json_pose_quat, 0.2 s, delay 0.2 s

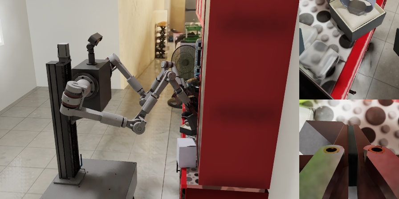R 712 -39 136, 55 12 -82, 20 -98 0, 0. L 640 106 144, 30 -67 -68, -91 -42 1, 77. Base. Head 0 35. Camera 663 -1847 884, -12 93 -34, 99 13 0
{"right": {"position": [0.712, -0.039, 0.136], "rotation": [0.031, -0.950, -0.098, -0.295], "gripper": 0.000}, "left": {"position": [0.640, 0.106, 0.144], "rotation": [0.219, 0.772, -0.492, 0.337], "gripper": 0.077}, "base": [0.000, 0.000, 0.000], "head": [0.000, 0.619]}

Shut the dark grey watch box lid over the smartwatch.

{"right": {"position": [0.696, -0.029, 0.133]}, "left": {"gripper": 0.078}, "head": [0.000, 0.617]}
